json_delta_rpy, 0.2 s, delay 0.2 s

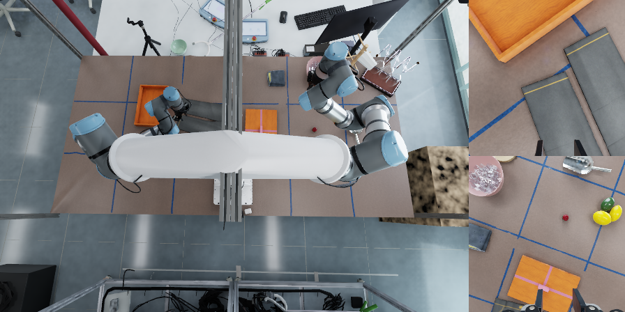R 413 -400 510, 0 0 -100, -94 -33 0, 39. L 426 329 154, 0 1 -100, 79 -61 0, 40. Camera -175 -30 1576, 23 1 -97, 1 -100 -1

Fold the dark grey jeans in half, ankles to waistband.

{"left": {"position": {"x": -9.4, "y": 13.5, "z": -21.4}, "rotation": {"roll": 0.0, "pitch": -0.1, "yaw": 4.2}}}
